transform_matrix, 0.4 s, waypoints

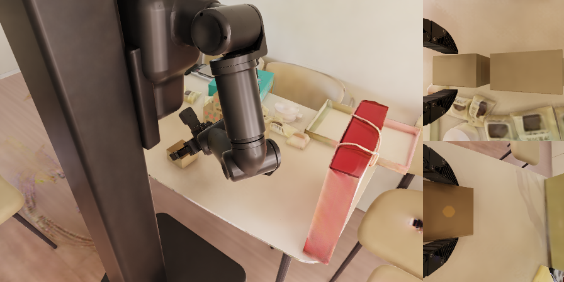R 171 100 35, 6 70 -71, 100 -9 0, 86. L 449 -47 162, 2 -25 -97, 100 7 0, 64. Camera -519 -587 905, 61 47 -65, 61 -79 0
right matrix: 0.064 0.996 0.059 0.171 0.705 -0.087 0.703 0.100 0.706 -0.003 -0.708 0.035; gripper: 0.086
left matrix: -0.063 0.998 0.021 0.449 0.967 0.066 -0.246 -0.047 -0.247 0.005 -0.969 0.162; gripper: 0.064

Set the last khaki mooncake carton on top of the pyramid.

right matrix: 0.064 0.996 0.058 0.170 0.705 -0.086 0.704 0.098 0.706 -0.004 -0.708 0.094; gripper: 0.083
left matrix: -0.062 0.998 0.022 0.445 0.968 0.066 -0.244 -0.031 -0.245 0.006 -0.970 0.217; gripper: 0.069
